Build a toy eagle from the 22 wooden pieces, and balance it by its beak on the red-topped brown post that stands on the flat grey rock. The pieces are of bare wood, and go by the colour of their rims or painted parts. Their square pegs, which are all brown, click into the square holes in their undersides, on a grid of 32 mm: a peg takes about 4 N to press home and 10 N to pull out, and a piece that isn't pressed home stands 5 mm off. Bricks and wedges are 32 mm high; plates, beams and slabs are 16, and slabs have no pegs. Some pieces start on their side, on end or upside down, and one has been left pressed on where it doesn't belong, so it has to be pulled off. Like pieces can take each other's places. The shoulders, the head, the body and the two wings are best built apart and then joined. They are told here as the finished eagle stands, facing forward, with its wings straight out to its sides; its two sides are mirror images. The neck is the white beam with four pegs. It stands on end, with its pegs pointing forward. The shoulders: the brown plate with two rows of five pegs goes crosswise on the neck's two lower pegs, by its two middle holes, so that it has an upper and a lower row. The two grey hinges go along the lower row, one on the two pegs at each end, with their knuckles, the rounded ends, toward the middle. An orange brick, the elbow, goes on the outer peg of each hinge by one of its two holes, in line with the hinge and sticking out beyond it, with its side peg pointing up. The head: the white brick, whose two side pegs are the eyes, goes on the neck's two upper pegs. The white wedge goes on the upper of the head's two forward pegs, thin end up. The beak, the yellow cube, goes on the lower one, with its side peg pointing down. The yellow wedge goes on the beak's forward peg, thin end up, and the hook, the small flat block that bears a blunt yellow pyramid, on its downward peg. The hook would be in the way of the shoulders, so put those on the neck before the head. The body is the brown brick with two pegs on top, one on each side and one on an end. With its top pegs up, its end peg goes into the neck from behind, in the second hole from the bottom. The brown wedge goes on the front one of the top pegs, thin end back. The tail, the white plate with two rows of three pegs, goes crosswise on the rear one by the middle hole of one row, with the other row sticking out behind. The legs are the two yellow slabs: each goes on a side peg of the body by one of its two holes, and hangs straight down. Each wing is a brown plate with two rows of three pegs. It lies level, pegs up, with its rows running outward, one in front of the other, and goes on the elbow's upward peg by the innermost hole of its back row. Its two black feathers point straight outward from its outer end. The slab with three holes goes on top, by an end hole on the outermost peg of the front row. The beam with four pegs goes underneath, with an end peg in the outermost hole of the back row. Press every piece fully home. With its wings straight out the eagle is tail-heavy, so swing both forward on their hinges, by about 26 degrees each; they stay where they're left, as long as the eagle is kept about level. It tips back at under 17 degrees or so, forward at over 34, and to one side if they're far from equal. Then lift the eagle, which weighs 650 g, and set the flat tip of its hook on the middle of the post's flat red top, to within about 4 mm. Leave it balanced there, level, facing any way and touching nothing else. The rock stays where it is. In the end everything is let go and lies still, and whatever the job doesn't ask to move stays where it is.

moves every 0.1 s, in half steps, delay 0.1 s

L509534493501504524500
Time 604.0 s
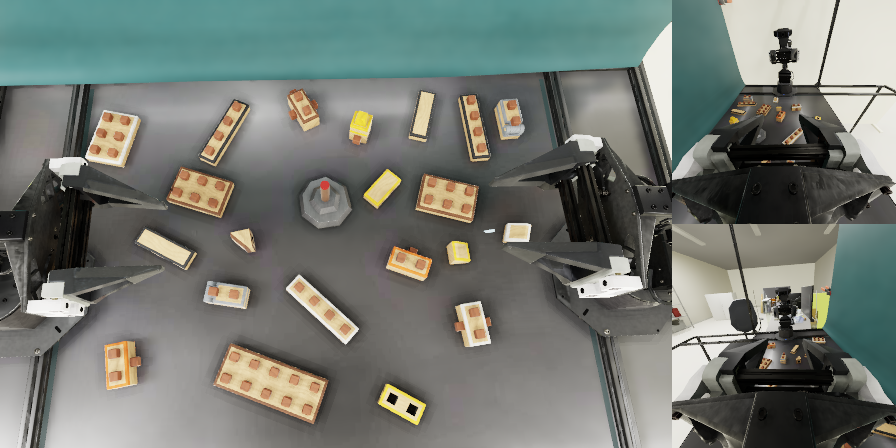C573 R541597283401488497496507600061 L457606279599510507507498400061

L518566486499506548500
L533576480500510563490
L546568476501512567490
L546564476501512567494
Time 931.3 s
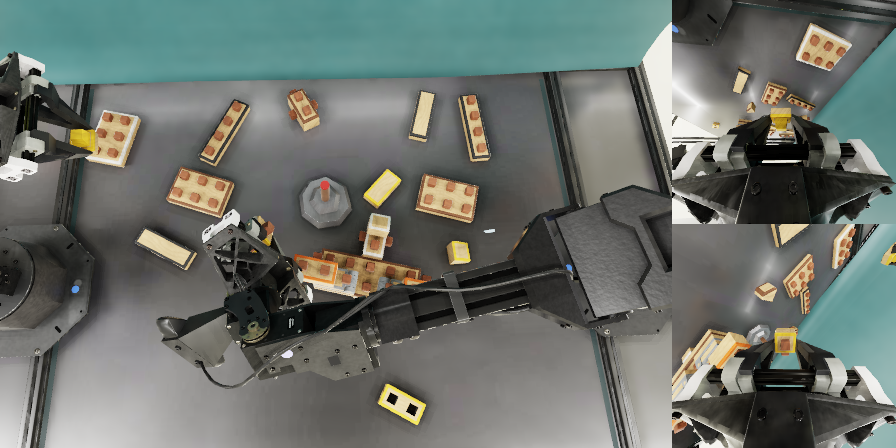C573 R476641291481567572439435545030 L416636321547588504490501599030

R515432520547456454490 L623422488502578486490
R516432516547458452490 L623424474504580484490
R512430514549458452490 L622426466504580484490
R513432510549462450490 L621428454502578484490
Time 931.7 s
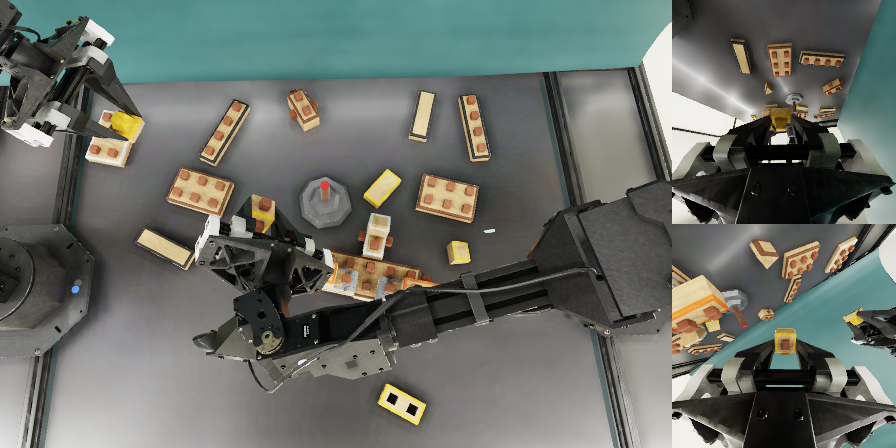C573 R478632296477552582413451507030 L437624319550585481538499593030

R513428508551464450490 L621430444502578482490
R514444504549468450490 L615436429502578482490
R514454502547472450490 L610440420503580480490
R505492493535480466490 L600452417500572482490
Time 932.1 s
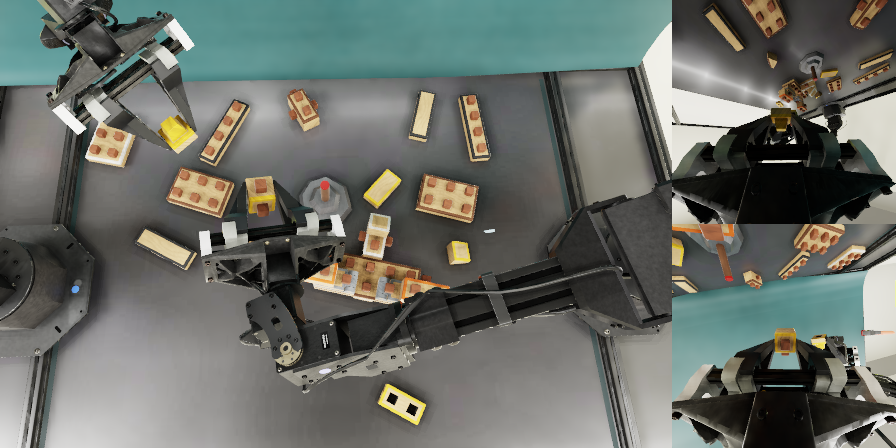C573 R479622298473536589404485477030 L458614310543580458576493565030

R498522488523488481490 L591462422500562484490
R495544481514492490490 L568492445500538488490
R495556477509494493490 L551516469501518492490
R497550477505496495490 L531524482501506494490
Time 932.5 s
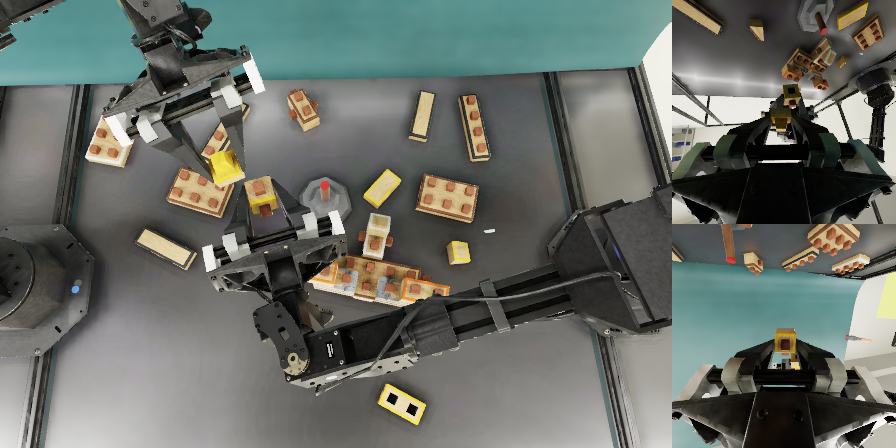C573 R479625298470528591405499469030 L473613299531577445592488536030

R499540480 L520520487503502494490
R498534484 L510518483
R500526486 L505518480
R501520490 L502512482
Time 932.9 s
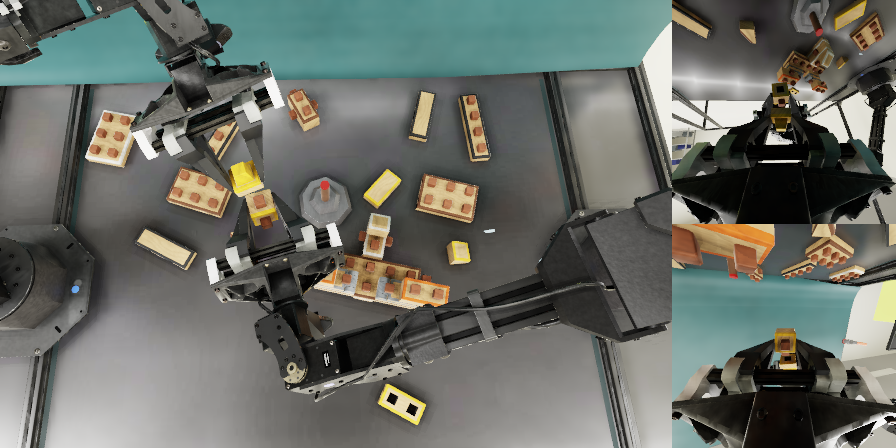C573 R478630296470528591405500469030 L476618298533577446592486536030

R502516488 L502508484
R501510490 L500502486
R501512490 L498498486
R501510490 L498494488
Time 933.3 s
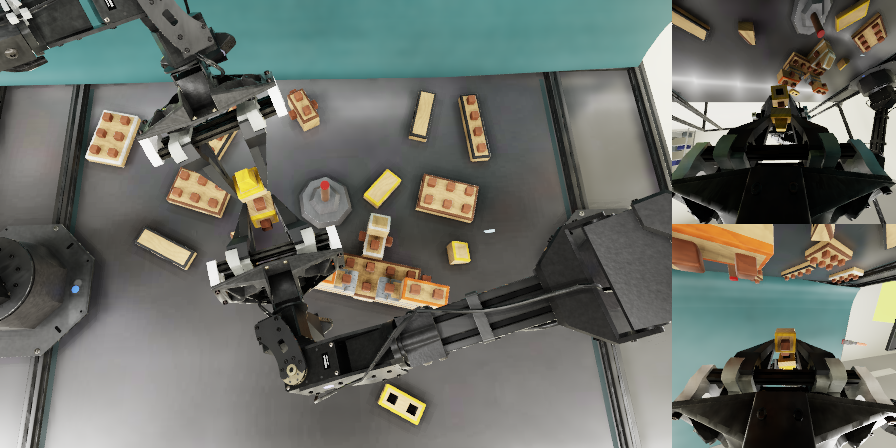C573 R478630296470528591405500469030 L476620298533578446592487536030

R503510490 L498494488
R501508490 L498494488
R501510490 L498492488
R503508490 L498494488
R501510490 L498494488
R503510490 L497492490
R501510490 L497494490
R503510490 L497494490
R501512490 L499492494
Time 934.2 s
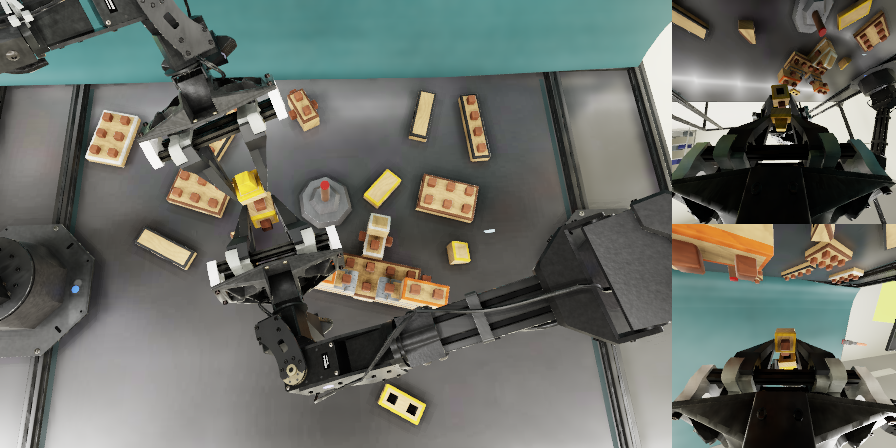C573 R478630296470528591405500469030 L476620297532577445592487536030

R503510490 L499492494
R501510490 L498494498
R503510490 L498496500
R501510490 L498496500
R501510490 L498496500
R503508490
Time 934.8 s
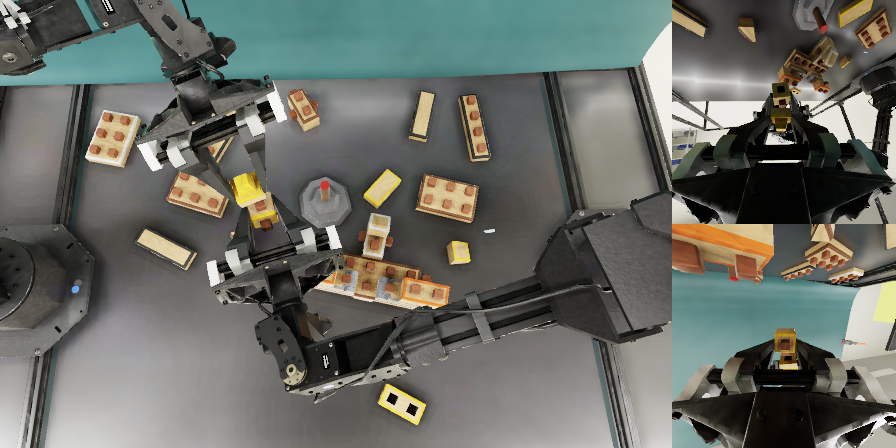C573 R478630296470528591405500469030 L476619296532577445593486535030

R503510492
R501510490 L500496502
R501510490
R503510492
R501510490
R501512490
R501510490
R501510490
R501510490
R501510490 L503502496498500498490
R503508490 L505508493496500497490
R503510492 L507510491495500495490
R503510492 L505514491
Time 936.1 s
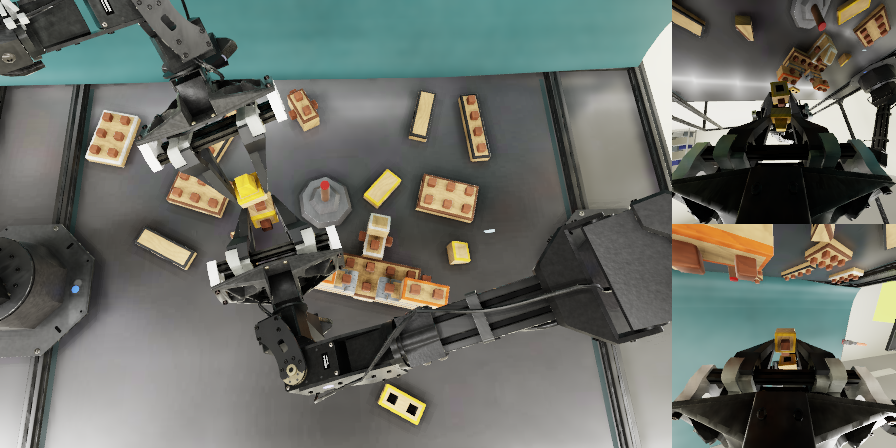C573 R478630296470528591405500469030 L477619296534576445592485536030

R501510490 L501514492
R503510492 L499518494
R503508494 L499516494
R503506496 L499514494
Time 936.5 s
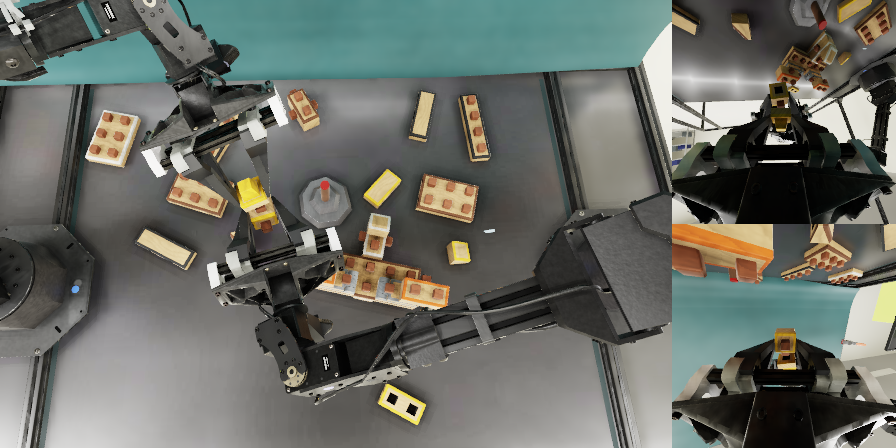C573 R478631295470528591405500469030 L477621295535575444592484536030

R503508494 L501514494
R501504494 L501516496
R501506494 L499514496
R501506494 L499514496
